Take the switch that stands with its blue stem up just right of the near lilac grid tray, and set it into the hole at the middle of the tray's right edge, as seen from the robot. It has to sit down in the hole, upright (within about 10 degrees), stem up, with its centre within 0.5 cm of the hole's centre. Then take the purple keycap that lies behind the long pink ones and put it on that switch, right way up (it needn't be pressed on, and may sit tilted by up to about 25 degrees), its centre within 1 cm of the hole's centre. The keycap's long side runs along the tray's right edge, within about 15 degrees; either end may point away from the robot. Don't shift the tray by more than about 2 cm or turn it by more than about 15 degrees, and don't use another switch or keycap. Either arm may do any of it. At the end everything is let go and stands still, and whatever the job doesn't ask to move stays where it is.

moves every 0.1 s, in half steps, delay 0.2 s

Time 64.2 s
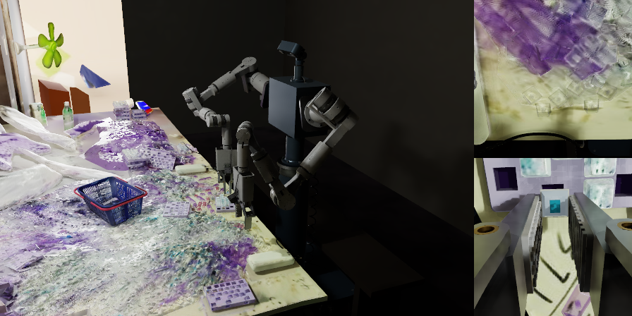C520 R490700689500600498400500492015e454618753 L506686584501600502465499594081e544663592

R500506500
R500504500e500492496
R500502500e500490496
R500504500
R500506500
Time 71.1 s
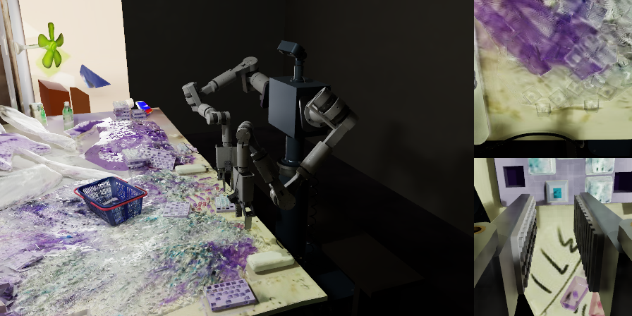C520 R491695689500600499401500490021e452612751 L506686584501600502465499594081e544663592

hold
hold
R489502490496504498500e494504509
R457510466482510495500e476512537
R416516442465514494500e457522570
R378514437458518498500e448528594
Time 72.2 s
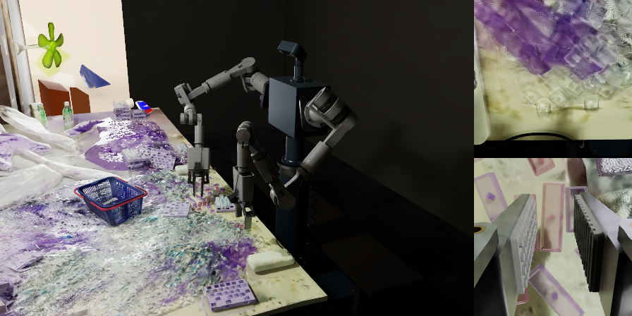C520 R455696673497591459400499507021e440618775 L506686584501600502465499594081e544663592

hold
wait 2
R502506499499500503505
R501508497499502506505
R502508496502502506500
R502508496
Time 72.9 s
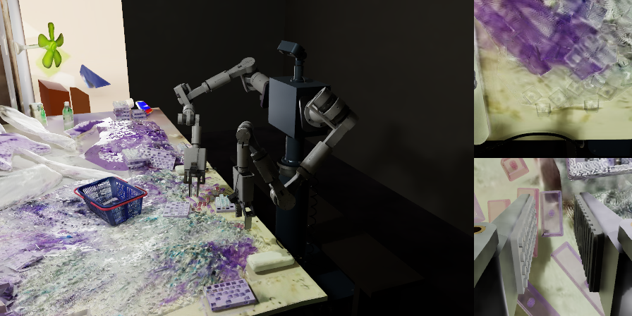C520 R454697672494591459400497508022e440618776 L506686584501600502465499594081e544663592

R502506496500502504500
R501506497
R502506496499500503500
R501506497500500504500
R502506499500502504500
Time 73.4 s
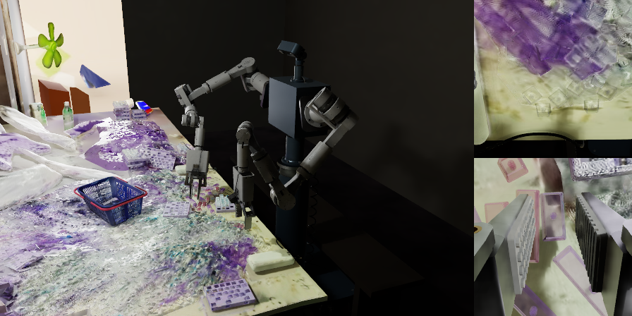C520 R455699672490591459401494509023e441619774 L506686584501600502465499594081e544663592

R502504499
hold
R499504498499500503500
R501504497
R502504499501502502500
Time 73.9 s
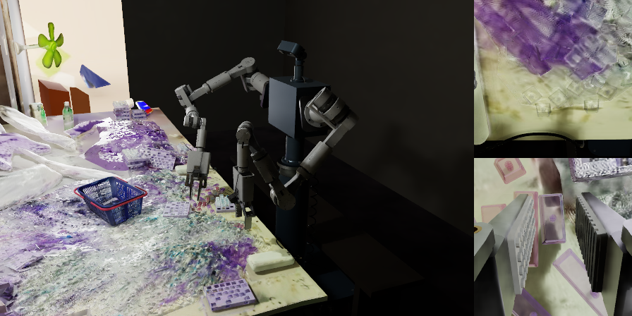C520 R454700671487591460401491511023e442619773 L506686584501600502465499594081e544663592

R502504499500502504500
R502504499
R502504499
R499506498499502503500
R501506497
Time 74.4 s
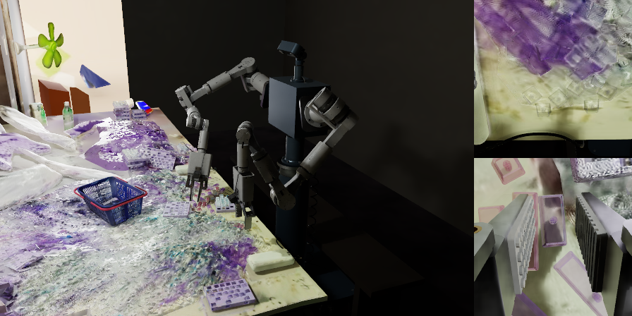C520 R455701671485590460401489511023e442620772 L506686584501600502465499594081e544663592

hold
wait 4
R500502500
R498504501
R499506503
R499508503
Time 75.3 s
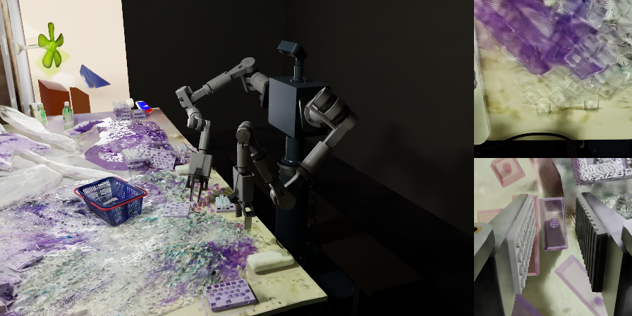C520 R455702670484590459401488512023e443621772 L506686584501600502465499594081e544663592

R499508503
R499506503
R503504501
R506504498
R507502500
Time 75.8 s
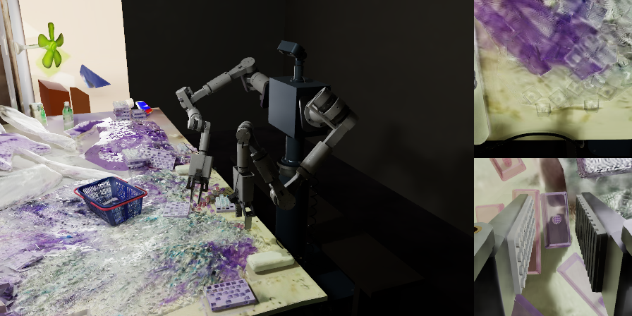C520 R455704671484590459401488512023e443621772 L506686584501600502465499594081e544663592

R507500500
R509500499
R510502501
R507498500
R504494500
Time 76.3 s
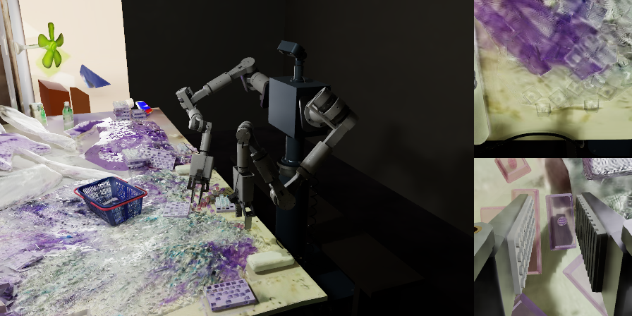C520 R457704670483590459402487512023e443622771 L506686584501600502465499594081e544663592

R502490499
R500488500
R496492500501498497500
R492498498501496494500
R492498498500498493500
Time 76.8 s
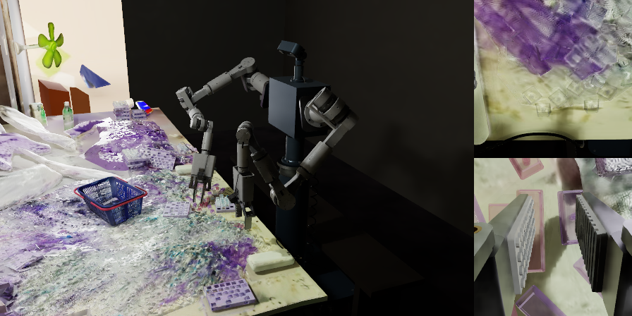C520 R459702671486590460401489510023e443621771 L506686584501600502465499594081e544663592

R493500500498498494500
R493500500498498494500
R493500500501498494500
R494500499500498496500
R494502499
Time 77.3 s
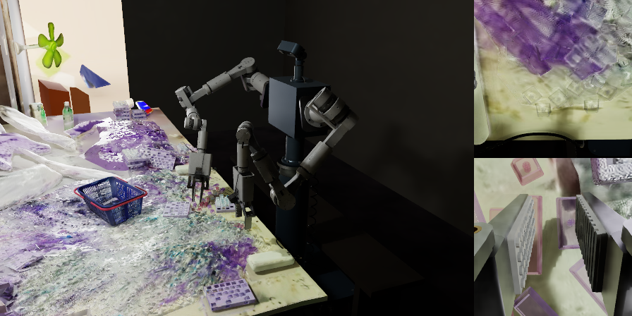C520 R457702670492591459400495508023e442621773 L506686584501600502465499594081e544663592

R494502499500498496500
R494500499500498496500
R493500500500498496500
hold
R496502498
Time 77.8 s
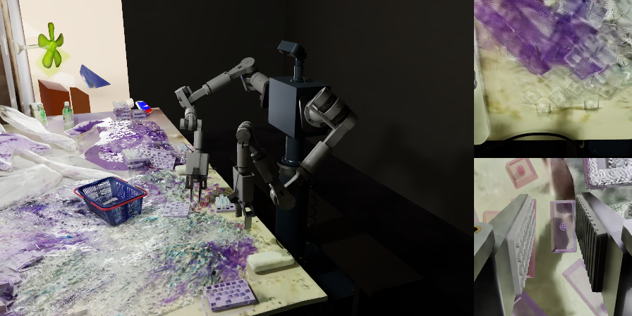C520 R456702670497591458400499506023e442621774 L506686584501600502465499594081e544663592

R498504497
R499504498
R500504500
R499504498
R501504497
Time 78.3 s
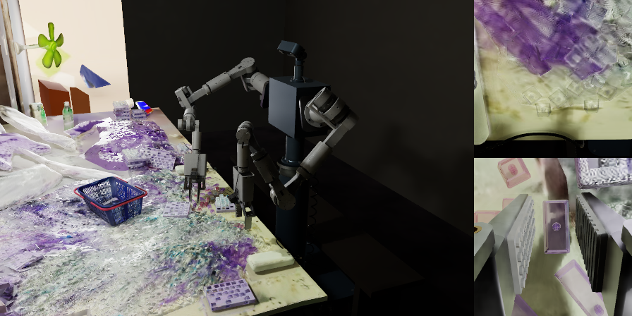C520 R455702670497591458400499506023e442621775 L506686584501600502465499594081e544663592

hold
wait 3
R498502501
R497502499
R499504498
R499504498
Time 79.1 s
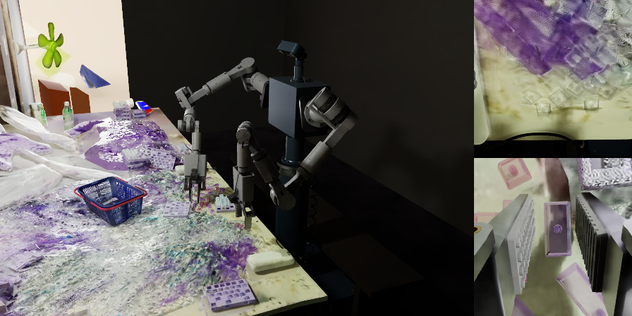C520 R455703669497591458400499506023e442622774 L506686584501600502465499594081e544663592

R499504498
R499504498
R499504498
R499504498
R499506498
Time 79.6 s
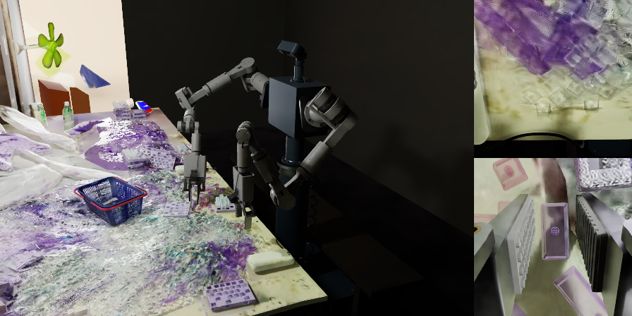C520 R454704669497591458400499506023e442622774 L506686584501600502465499594081e544663592

R501506497
R502504499
R500504500
hold
hold
